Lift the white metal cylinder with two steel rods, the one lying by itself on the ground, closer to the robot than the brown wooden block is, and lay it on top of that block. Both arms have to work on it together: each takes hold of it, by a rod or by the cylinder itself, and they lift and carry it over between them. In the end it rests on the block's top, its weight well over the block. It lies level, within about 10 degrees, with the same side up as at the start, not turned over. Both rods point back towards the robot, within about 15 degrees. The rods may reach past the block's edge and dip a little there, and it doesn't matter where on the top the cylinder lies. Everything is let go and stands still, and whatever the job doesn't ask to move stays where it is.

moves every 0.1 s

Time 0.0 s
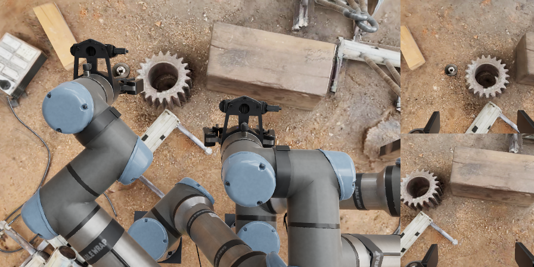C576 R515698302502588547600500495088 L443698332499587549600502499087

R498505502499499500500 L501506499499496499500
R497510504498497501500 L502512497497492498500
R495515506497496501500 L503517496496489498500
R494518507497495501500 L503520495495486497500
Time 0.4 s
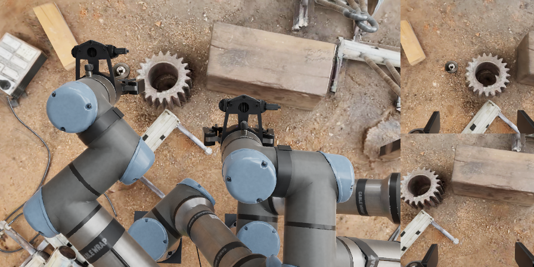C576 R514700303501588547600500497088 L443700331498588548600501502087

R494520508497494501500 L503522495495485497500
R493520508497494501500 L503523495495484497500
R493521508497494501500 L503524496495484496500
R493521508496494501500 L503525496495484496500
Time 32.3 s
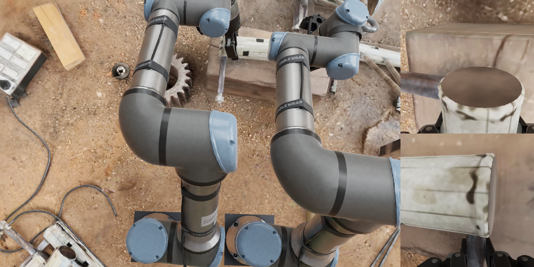C576 R565775368470595491595529490026 L522776388523595477510521597073

R500500501500500500521 L499499501500500500517
R501497500500501500516 L499497502500500500514
R501495500 L498494503
R505483499500501500540 L498482505
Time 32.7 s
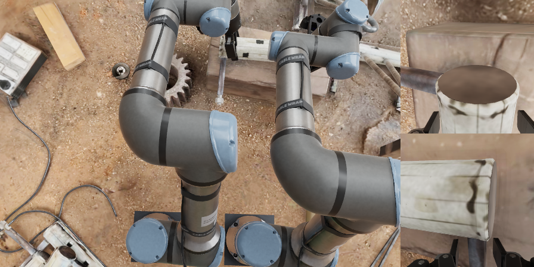C576 R565775368470595491595529490044 L522775388523595477510521597088

R509471499500500500540 L499470507
R514453499500500500540 L499453511
R518440498500500500540 L499438514
R520436498500500500530 L499433515
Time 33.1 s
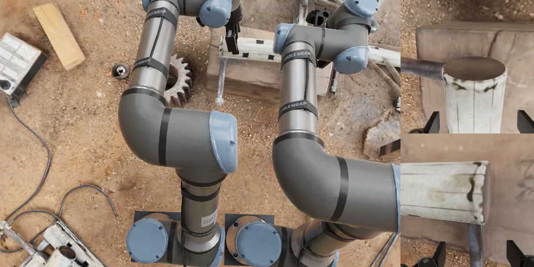C576 R567767368470595490595529490072 L522768390523594477510522597088

R520436498501500500515 L499433514
R515452498 L499450510
R510467498 L499466507
R506481498 L498481504
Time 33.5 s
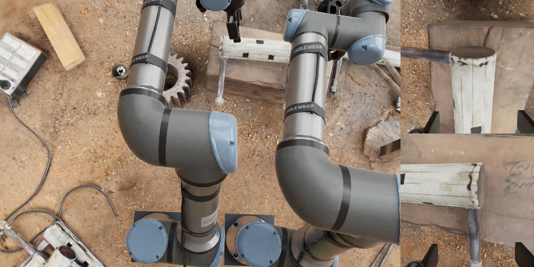C576 R572753367470595491595529490088 L523753393523595477510521597088

R503490499 L498490502
R502495499 L498495501
R501497500 L498497501
L498498501
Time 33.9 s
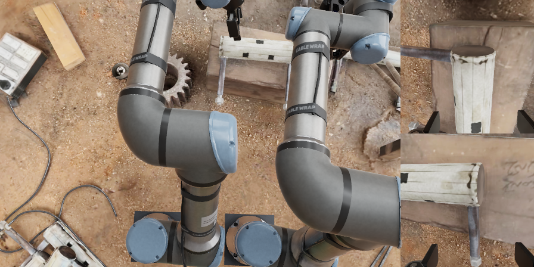C576 R572751367470595491595529490088 L523752393523595477510521597088

hold
hold
hold
hold
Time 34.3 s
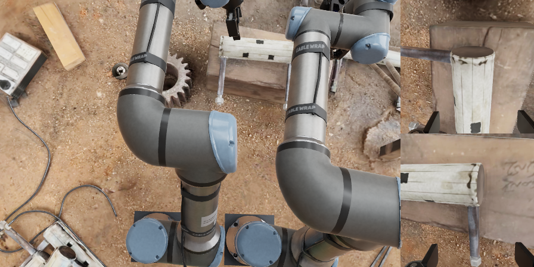C576 R572751367470595491595529490088 L522751393523595477510521597088

hold
hold
hold
hold
